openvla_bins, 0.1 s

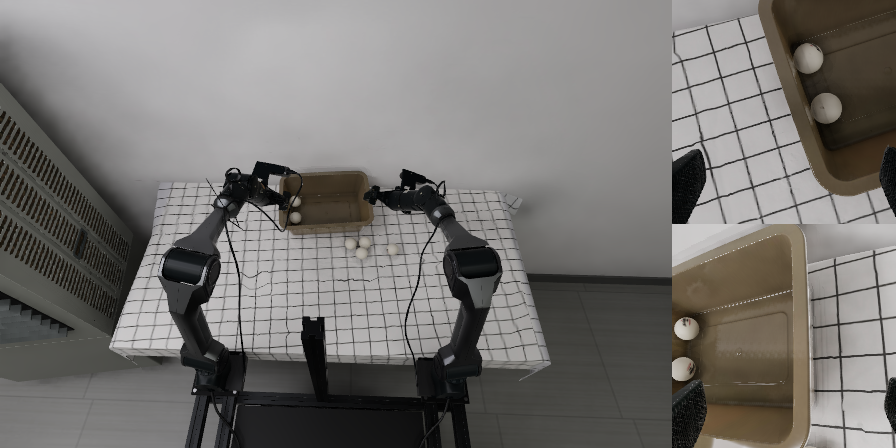R 143 -74 1126, -44 -6 90, 87 21 44, 99. L -199 -72 1087, 11 10 99, 97 20 -13, 99. Camera 1053, 1 -55 -84

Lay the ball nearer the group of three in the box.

128 128 128 128 127 129 255 128 128 128 128 128 128 255
